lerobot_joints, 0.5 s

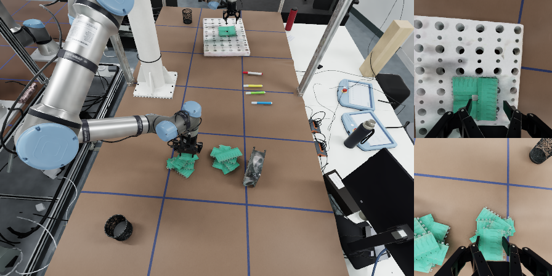R joints 44 -112 115 -69 120 137, 290 -604 82, -12 -12 -99, -99 -3 12, 59. L joints -70 -89 -86 -124 -134 -132, 507 688 101, 7 -8 -99, 99 9 7, 79. Camera 419 -1140 1004, -3 57 -82, 100 7 1
{"right_j1.pos": 43.7, "right_j2.pos": -111.6, "right_j3.pos": 114.7, "right_j4.pos": -69.0, "right_j5.pos": 120.5, "right_j6.pos": 136.7, "right_grip.pos": 68, "left_j1.pos": -69.6, "left_j2.pos": -89.0, "left_j3.pos": -85.6, "left_j4.pos": -123.6, "left_j5.pos": -133.6, "left_j6.pos": -131.8, "left_grip.pos": 90}

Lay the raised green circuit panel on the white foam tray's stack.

{"right_j1.pos": 43.7, "right_j2.pos": -103.1, "right_j3.pos": 127.7, "right_j4.pos": -86.8, "right_j5.pos": 119.7, "right_j6.pos": 139.0, "right_grip.pos": 30, "left_j1.pos": -66.1, "left_j2.pos": -88.9, "left_j3.pos": -105.0, "left_j4.pos": -107.2, "left_j5.pos": -131.2, "left_j6.pos": -135.1, "left_grip.pos": 100}
